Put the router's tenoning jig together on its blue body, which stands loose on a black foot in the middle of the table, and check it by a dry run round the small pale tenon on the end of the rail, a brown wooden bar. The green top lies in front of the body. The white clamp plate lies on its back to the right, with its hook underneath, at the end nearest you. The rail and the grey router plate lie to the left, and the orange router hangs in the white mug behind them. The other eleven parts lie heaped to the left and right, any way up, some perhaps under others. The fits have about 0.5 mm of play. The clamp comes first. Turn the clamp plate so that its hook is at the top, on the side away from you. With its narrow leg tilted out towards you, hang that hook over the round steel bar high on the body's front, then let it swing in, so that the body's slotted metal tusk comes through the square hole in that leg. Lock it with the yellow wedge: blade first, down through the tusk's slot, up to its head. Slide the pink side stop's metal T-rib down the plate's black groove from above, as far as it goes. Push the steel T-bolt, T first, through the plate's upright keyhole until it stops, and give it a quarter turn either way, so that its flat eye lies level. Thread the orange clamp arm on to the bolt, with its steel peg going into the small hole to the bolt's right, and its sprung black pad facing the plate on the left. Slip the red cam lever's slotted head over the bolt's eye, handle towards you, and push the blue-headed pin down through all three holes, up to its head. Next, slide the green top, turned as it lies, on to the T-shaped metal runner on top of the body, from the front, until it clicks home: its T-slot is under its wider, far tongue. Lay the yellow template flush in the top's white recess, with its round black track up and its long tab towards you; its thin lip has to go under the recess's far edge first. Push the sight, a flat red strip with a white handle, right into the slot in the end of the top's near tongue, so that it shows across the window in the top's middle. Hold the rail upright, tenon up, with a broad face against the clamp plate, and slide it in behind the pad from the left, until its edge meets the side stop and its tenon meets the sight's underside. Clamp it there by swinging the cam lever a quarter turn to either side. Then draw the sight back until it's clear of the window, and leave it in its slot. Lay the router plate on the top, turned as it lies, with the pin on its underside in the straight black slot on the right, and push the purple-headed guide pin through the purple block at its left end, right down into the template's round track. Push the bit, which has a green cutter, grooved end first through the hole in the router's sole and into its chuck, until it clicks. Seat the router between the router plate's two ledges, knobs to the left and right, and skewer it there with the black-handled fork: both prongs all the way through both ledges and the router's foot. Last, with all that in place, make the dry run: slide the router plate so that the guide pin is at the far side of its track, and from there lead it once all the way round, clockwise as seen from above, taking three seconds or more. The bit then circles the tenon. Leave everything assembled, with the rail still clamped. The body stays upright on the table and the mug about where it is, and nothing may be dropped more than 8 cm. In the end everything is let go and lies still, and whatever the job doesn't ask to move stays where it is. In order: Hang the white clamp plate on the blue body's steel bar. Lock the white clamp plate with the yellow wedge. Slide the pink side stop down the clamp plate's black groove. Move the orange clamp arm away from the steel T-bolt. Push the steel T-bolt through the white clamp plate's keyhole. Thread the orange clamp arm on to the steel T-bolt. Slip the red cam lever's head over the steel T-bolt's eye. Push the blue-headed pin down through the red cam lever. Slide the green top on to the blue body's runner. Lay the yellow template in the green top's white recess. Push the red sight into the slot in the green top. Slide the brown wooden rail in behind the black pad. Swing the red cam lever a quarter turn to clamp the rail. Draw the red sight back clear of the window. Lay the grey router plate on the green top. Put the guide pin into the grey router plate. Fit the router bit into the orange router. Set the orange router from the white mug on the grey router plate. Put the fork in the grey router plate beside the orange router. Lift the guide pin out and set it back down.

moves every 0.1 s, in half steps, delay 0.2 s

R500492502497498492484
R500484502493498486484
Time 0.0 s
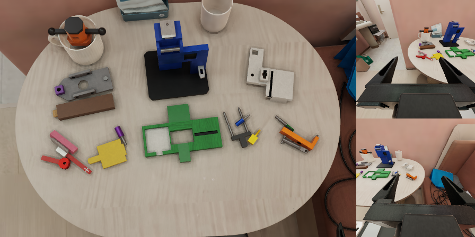C575 R589681251494505600600499506101 L426686241493509599600502507101

R496472506487496477492
R495464510484496469500
R495452520479492457500
R494444530473488448500
R489440545470482444500
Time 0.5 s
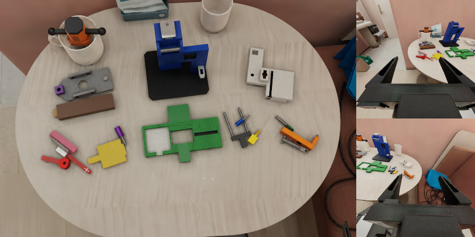C575 R588674253493517598596473511086 L426686241493509599600502507101

R486442557468480440500
R481450571466474440500
R481458579466472442500
R486472589468472444500
R478482595468464444500
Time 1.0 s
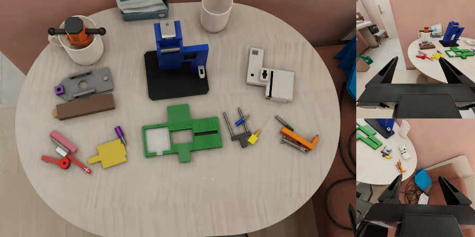C575 R585660266491545589563434541086 L426686241493509599600502507101

R477496601467462448500
R475506605467460450500
R473524606467456452500
R471534606469452454500
R471552604469452456500
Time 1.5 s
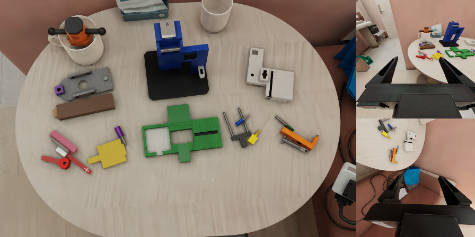C575 R579658289491571570504430571086 L426686241493509599600502507101

R467562602469450458500
R468580598466448462500
R470590594466446464500
R470606584466444468500
R469616576466442470500
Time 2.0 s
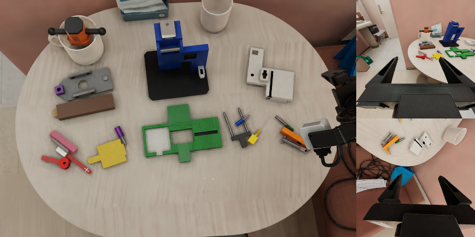C575 R572672312493589545444459572086 L426686241493509599600502507101

R472626562466442474500
R472630554467444478500
R480622537471452482500
R482612527473458486500
R489586513479468491500
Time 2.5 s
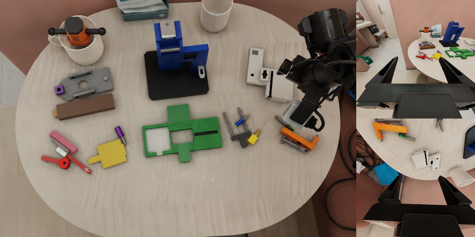C575 R565700326498598519408491538086 L426686241493509599600502507101

R493566512486476493500
R498544504490484495500
R498528504494490498500
R500518502496494498500
R500512500
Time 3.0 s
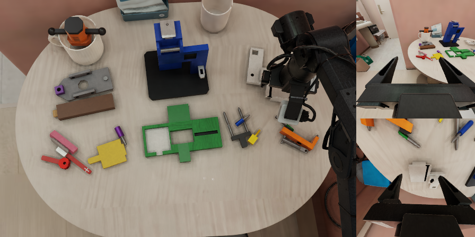C575 R563715328501600506402500518086 L426686241493509599600502507101

R502508500
R504502500
hold
R504498502
hold
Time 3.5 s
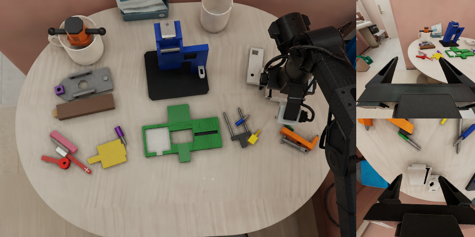C575 R563716328502600504401501517086 L426686241493509599600502507101

hold
R506518506
R509538511504500500500
R508544505
R508536497
R504520498
R504512500
R504508500
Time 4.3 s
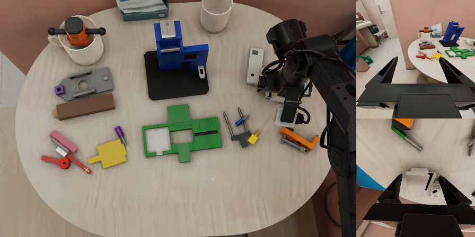C575 R563725329502600506401501516086 L426686241493509599600502507101

R504506500
R502502502
hold
R502498502500502500460
R502500500498502500460
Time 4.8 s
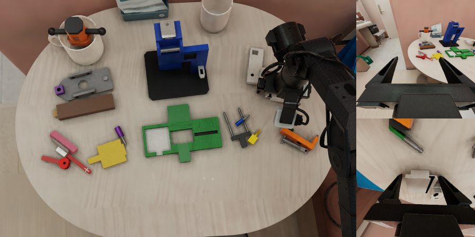C575 R563726329502600506401501516086 L426686241493509599600502507101

R502500502500500500460
R502502500500500500460
R502500500500502500460
R502500498498502500460
hold
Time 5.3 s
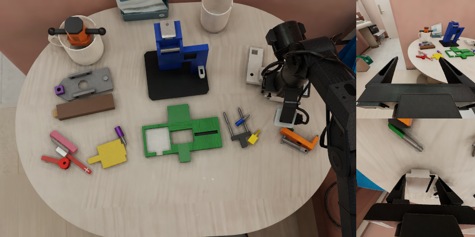C575 R563726330502600507401501516065 L426686241493509599600502507101

hold
hold
hold
R500484500500500500490
R498468502502500502490
R492456505506504502490
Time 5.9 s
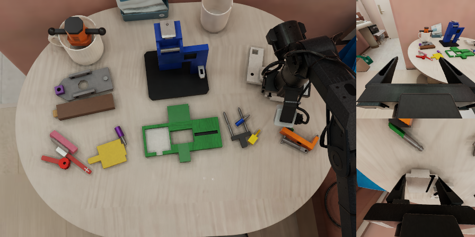C575 R563725329502600505401501517065 L426686241493509599600502507101

R488448507508508501490
R469446508516526501490
R451450511524544502490
R435452508530550506490
R431452506531554510490
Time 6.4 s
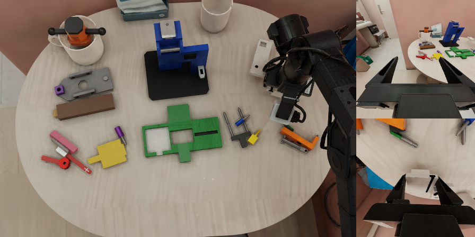C575 R560717330504599512408499539065 L426686241493509599600502507101

R436452504533556514490
R435452506533556516490
R436452504533554522490
R433454506532552526490
R438454502530552528490
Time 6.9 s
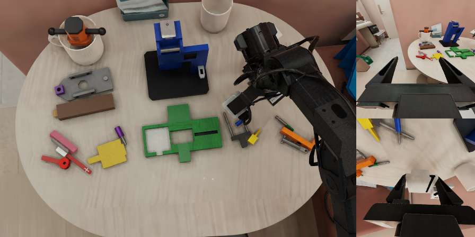C575 R545708332505594535444474579065 L426686241493509599600502507101

R436454504530552532490
R438454504530550536490
R438454504530548538490
R440456502527546540490
R438456502527544542490
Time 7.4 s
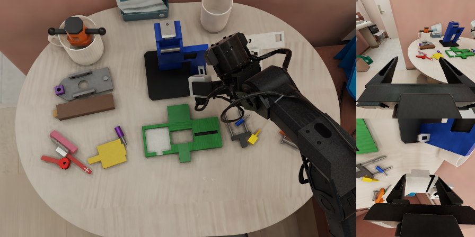C575 R532700333503584554501446584065 L426686241493509599600502507101

R440456502527544546490
R440456502525542550490
R442456500523540552490
R442458502521538551490
R442458502521536553490
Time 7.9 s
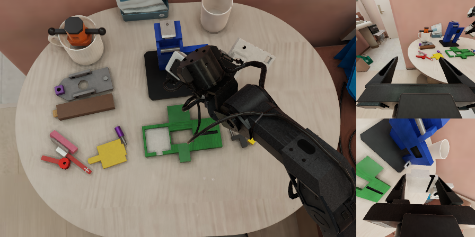C575 R518693334497571570558444559065 L426686241493509599600502507101

R442458502520536555490
R444462500518534557490
R444462500516530557490
R452466501513524551490
R456468501511520545490
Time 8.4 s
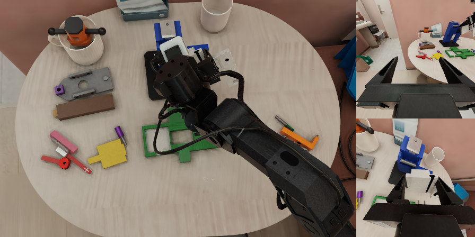C575 R506685335492557581594477525065 L426686241493509599600502507101

R470478506510514531490
R475488508507508520490
R487498513503504510490
R491500515
R495500512
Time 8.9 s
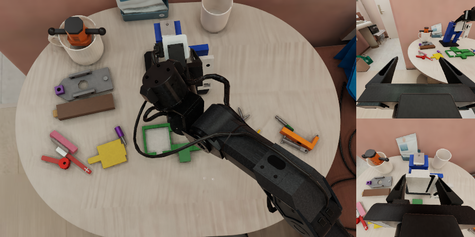C575 R499683336489551585599500513065 L426686241493509599600502507101

R495498510
R498492506
R496488502
R496486502
R496486500
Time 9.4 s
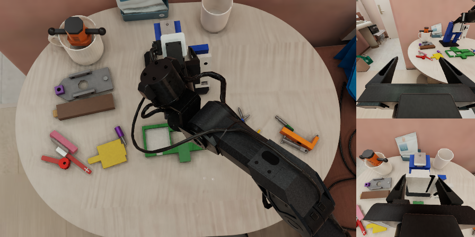C575 R499685338489551585599500513065 L426686241493509599600502507101

R496488500
R496488500
R498490500
R498492500
R498494498
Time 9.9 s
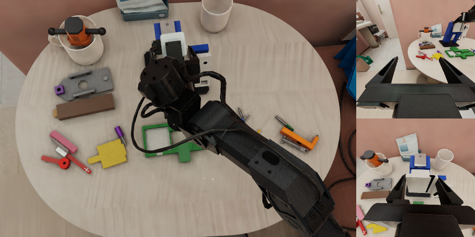C575 R498684338489550586599500513065 L426686241493509599600502507101

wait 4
R500504504
R499510508498500498490
R499510508
R501516508
R501518510498500498490
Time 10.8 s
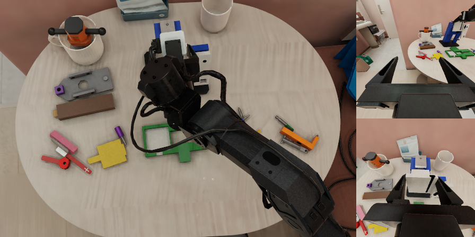C575 R498684339488550586599500513065 L426686241493509599600502507101

R501516510
R502516506
R502512502
R500512502
R500512502
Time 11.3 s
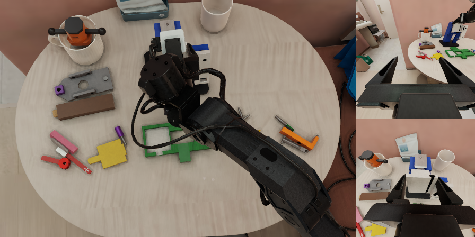C575 R498686340489551585599500513065 L426686241493509599600502507101

R500512502
R500514500
R502516500
R502516500
R500516502
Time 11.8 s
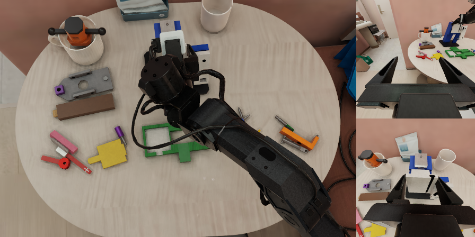C575 R498687340488550586599500513065 L426686241493509599600502507101

R498516502
R498520502
R498522500
R498518500
R500514500
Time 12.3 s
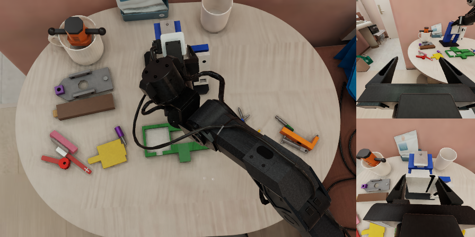C575 R498690341489550586599500513065 L426686241493509599600502507101

R500510498
R500508498
R500506500
R500506500
R500506498
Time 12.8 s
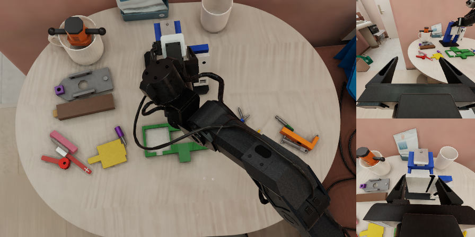C575 R498691341489550586599500513065 L426686241493509599600502507101

R500506498
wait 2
R500502500506500498490
R500500502512500499490
R500500502514500501490
R500500500514500503490
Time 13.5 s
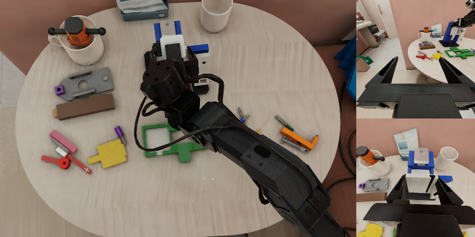C575 R498691341489547587599499514065 L426686241493509599600502507101

R500498500516500503490
R500500500516500503490
R500500500514500503490
R500502500514500503490
R500502502514500503490
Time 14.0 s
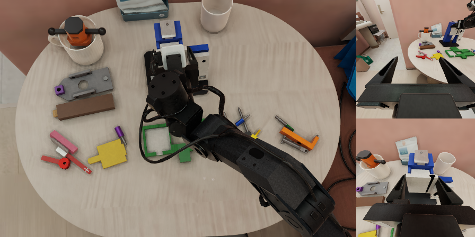C575 R498691341488536593599499514065 L426686241493509599600502507101

R500502502514500503490
R500500502514502503490
R498500502514500503490
R498500502514500503490
R498500502516500503490
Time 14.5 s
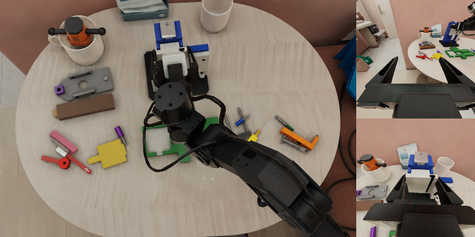C575 R498691341487524596599498514065 L426686241493509599600502507101

R498500500510500501490
R500500500500500500490
R500500500500500500490
hold
hold
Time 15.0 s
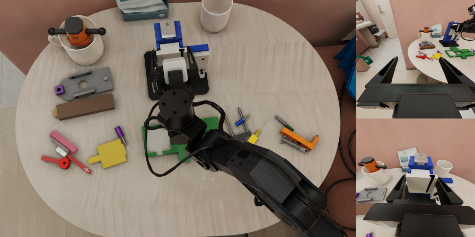C575 R498691341487518597599498513065 L426686241493509599600502507101

hold
hold
R500500500500500500515
R500500500500500500515
R500500500500500500512
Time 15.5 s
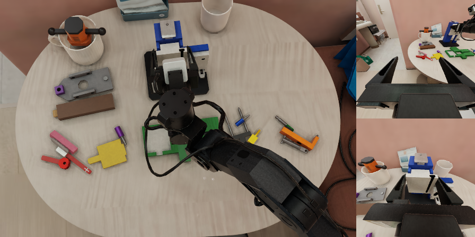C575 R498691341487518598599498513066 L426686241493509599600502507101

hold
hold
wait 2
R503500486
R504500470
R515502455492500499500
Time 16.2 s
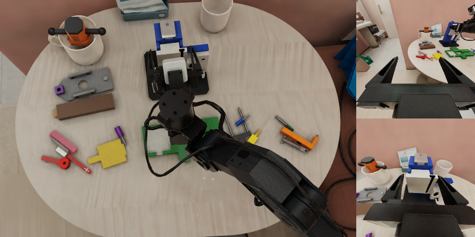C575 R498691341487518598599499513078 L426686241493509599600502507101

R521502447488500501500
R552510447472502506500
R572524447455504509500
R586526445447510511460
R591524450447516511460
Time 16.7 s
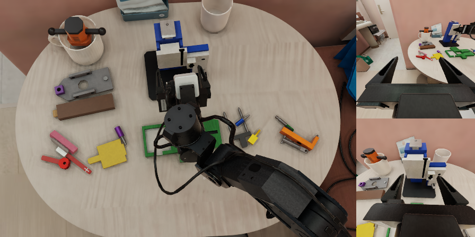C575 R506697328486537592599506513078 L426686241493509599600502507101

R587524452447520511461
R585524451445526512480
R585524453443534510492
R585524453445538508500
R579526455445542506500
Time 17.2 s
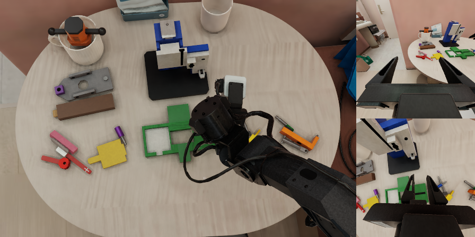C575 R528705315496577564597517485025 L426686241493509599600502507101

R579530455446544504500
R566526464454542503500
R560528468460540499500
R542522477472528498500
R529520484480520497500
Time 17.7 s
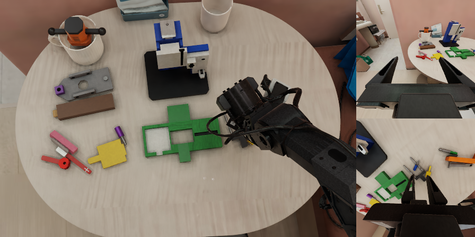C575 R545712304508597524583507445025 L426686241493509599600502507101

R515520491488512499500
R510522499494504500500
R506518500
R504514500
R502508498
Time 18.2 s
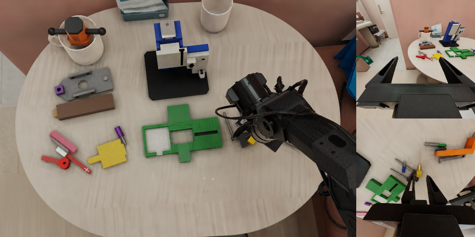C575 R549716302510598514578501437025 L426686241493509599600502507101

R502506498
hold
hold
hold
R502514502
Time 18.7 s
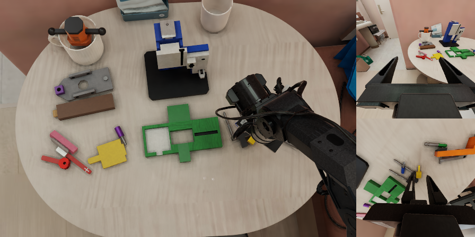C575 R549717302510598514578501437025 L426686241493509599600502507101

R502526506
R504534506498498500500
R504534506
R506532506
R504530504
R504524502
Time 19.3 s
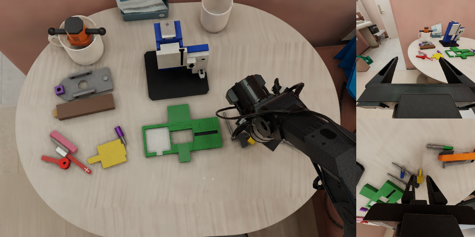C575 R549723304510599514579501438025 L426686241493509599600502507101

R502518500
R502510500
R502508500
R502504500
hold
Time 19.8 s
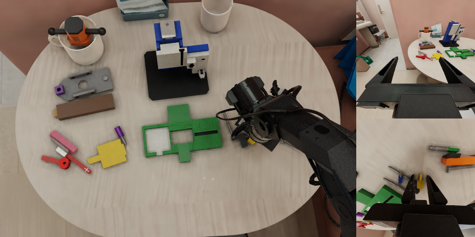C575 R550727304510599514578501438025 L426686241493509599600502507101

R500502500500500500475
R500502500500500502475
R502500500500500500489
hold
hold
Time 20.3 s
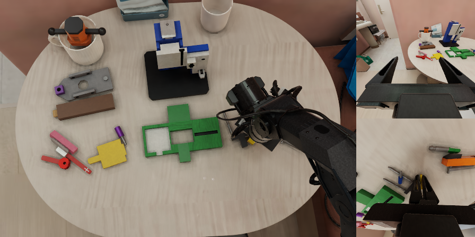C575 R550727304509599514578501438004 L426686241493509599600502507101

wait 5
R498484500 L508488503500506506460
R498468502502500502497 L516476507497512512460
R490454503505502508497 L527462512497520518460
R482442503507504512497 L533452516495526522464
R460438501512510533497 L542436529496534532477
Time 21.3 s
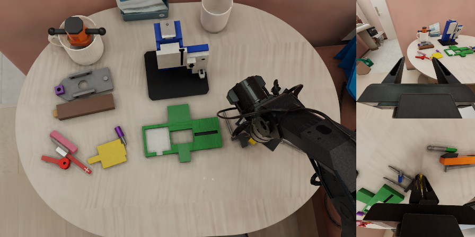C575 R550724304509599514578502438004 L430683242501510599599510498055

R440438502517514551497 L556422540497546540492
R432432502520516561497 L560418556499550542500
R428428499518514565497 L568416567501556542500
R424424499516508569497 L567426577507558541500
R422424499513504571497 L558432588512554537500
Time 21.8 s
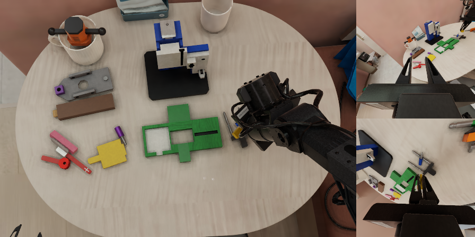C575 R535709304469592526560540431004 L445665252536517591580544460032

R422424497509498571497 L558452596516554535500
R420424493508492569497 L564458600520558531500
R418426495508484567497 L559478602522558526500
R414428494506478565497 L557490604527558522500
R410426494504470562497 L550508593525550518500
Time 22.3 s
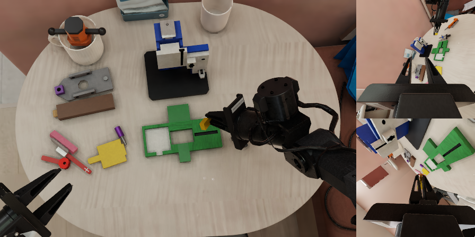C575 R514690304420553529525573436004 L460652273572519566534573441032

R408428494504462558497 L545516583523542512500
R408430496507456553497 L534516560518530505500
R406430496509452547497 L527516544512522503500
R418444495510456535497 L524508526508512503500
R430454495510460525497 L521504517
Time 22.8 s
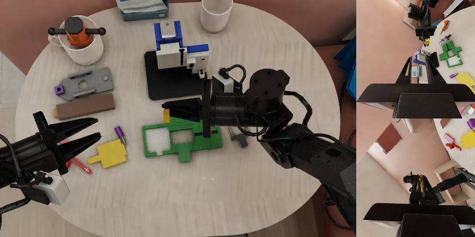C575 R492669303400505498505581442004 L470656291589518542507586449032

R450468497507470514497 L515502509
R464476498507480511497 L512502507
R478486497506488506497 L508500505
R484490497506492504497 L504500504
R490492495502492502497
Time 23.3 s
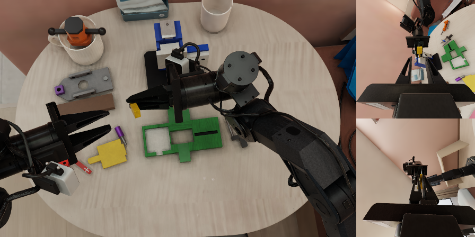C575 R480662303403492476506585448004 L473656293590517541506587451032

R492492495500494502497
R494496496
R496498494
R498498494
R498496494
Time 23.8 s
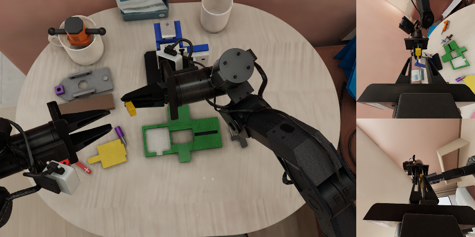C575 R479661303404491473506586449004 L473656293590517541506587451032

R498496494
R498498496
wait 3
L517506509498500498500
L535510520494502498500
L537514516
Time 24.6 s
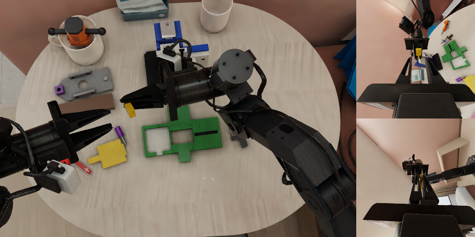C575 R479661302404491473507586449004 L474655294589516542507587451032

L529510512
L520502507
L516500505
L510502505
L506502502
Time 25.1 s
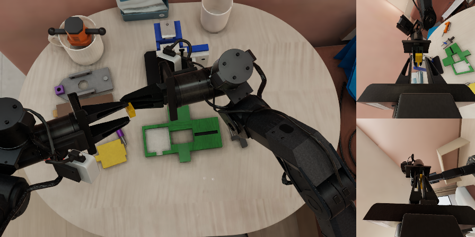C575 R479661302404491473507586449004 L481658297590517540506586449032

hold
hold
L500500500502500500468
L500500500502500500468
L500500500500500500482
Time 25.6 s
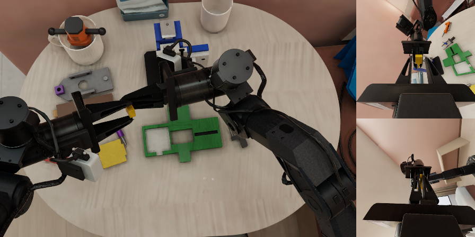C575 R479660302404491473507586449004 L482658298590517540506586449018

L500500500500500500486
L500500500500500500486
L500500500500500500486
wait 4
R500500498500500500515
R500500498500500500515
R500500500500500500511
hold
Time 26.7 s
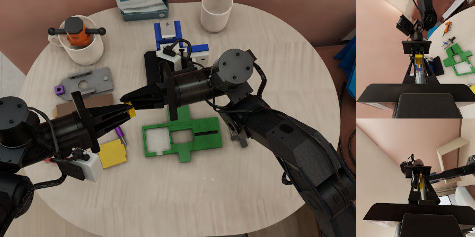C575 R479660302404491472507586449017 L482658298590517540506586449015

hold
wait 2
R516500507
R531502512
R549504517504504500500
R561506520508506501500
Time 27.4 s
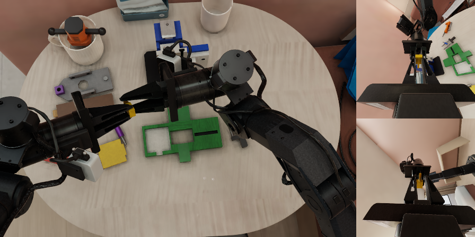C575 R481661302405491471507586449018 L482658298590517540506586449015

R571510517526516506500 L506508504496494500490
R577516513542528509500 L511516509492488499490
R582520507552536505500 L519526513490482499490
R582520503558538504500 L523532520488478499490
R582520499560536498500 L534542528486468495490
